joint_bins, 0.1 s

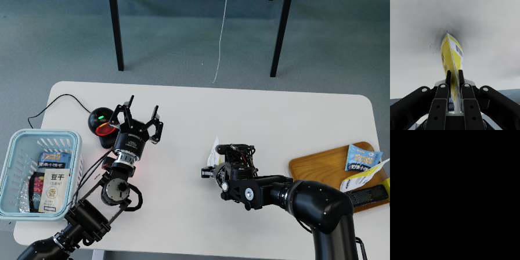R joints 98 7 -41 69 -8 1 -25, 452 -11 101, 46 18 -87, -15 98 12, 13. L joints -27 24 -51 -92 -28 13 -26, 557 210 295, 99 -15 -3, 15 90 42, 69. Camera 74 32 1167, 43 3 -90, 8 -100 0

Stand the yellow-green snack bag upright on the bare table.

127 128 128 127 127 128 128 30 134 129 127 118 122 134 126 185
